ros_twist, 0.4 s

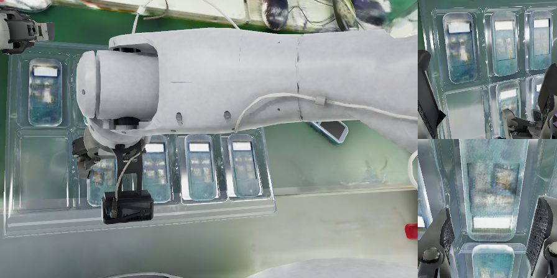R 316 121 51, -11 0 -99, -2 100 1, 60. L 452 242 209, 52 -35 -78, -5 -92 38, 76. Camera 146 190 704, 29 -35 -89, -11 -94 33

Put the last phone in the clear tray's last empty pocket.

right_twist: {linear: {x: 0.015, y: -0.082, z: 0.034}, angular: {x: 0.05, y: 0.11, z: -0.48}}
right_gripper: {position: 0.067}
left_twist: {linear: {x: 0.000, y: 0.000, z: 0.000}, angular: {x: 0.00, y: 0.00, z: 0.00}}
left_gripper: {position: 0.076}
